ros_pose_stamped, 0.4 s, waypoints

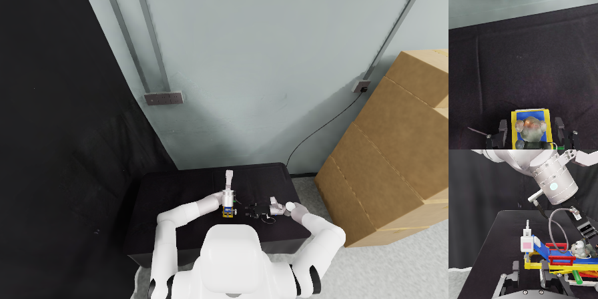R 379 -137 126, 4 100 -1, 100 -4 3, 32. L 537 -27 102, 61 -5 -79, -12 -99 -2, 69. Camera -58 14 1181, 67 -3 -74, -7 -100 -3
right_pose: {position: {x: 0.3795, y: -0.1365, z: 0.1260}, orientation: {x: -0.506, y: -0.499, z: -0.515, w: 0.479}}
right_gripper: {position: 0.0325}
left_pose: {position: {x: 0.5374, y: -0.0271, z: 0.1019}, orientation: {x: 0.945, y: -0.060, z: 0.323, w: 0.007}}
left_gripper: {position: 0.0695}

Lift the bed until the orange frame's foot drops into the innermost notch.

right_pose: {position: {x: 0.3796, y: -0.1364, z: 0.1263}, orientation: {x: -0.506, y: -0.499, z: -0.515, w: 0.479}}
right_gripper: {position: 0.0317}
left_pose: {position: {x: 0.5184, y: -0.0249, z: 0.1239}, orientation: {x: 0.938, y: -0.129, z: 0.321, w: 0.005}}
left_gripper: {position: 0.0708}
